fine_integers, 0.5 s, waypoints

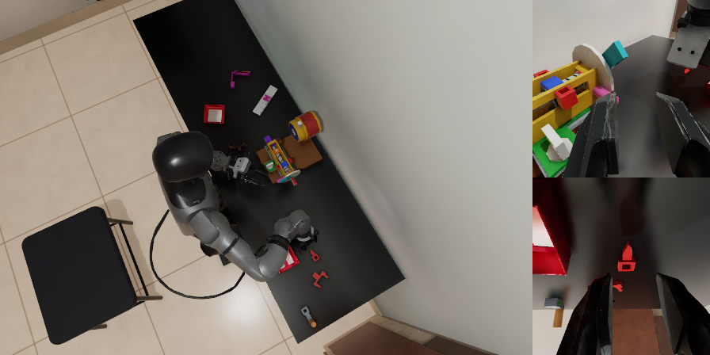R 265 -297 55, 10 -44 -89, 99 16 3, 33. L 219 -32 126, 68 -72 -13, -72 -69 0, 29. Camera 87 -322 1257, 12 25 -96, 90 -44 0
26540,-29686,5532,17761,20797,-3904,3277,21929,-3230,12579,18733,-8040,16396,2863

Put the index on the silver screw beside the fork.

26824,-31245,5535,17649,19898,-4976,3396,21934,-3228,12569,18738,-8037,16391,2857
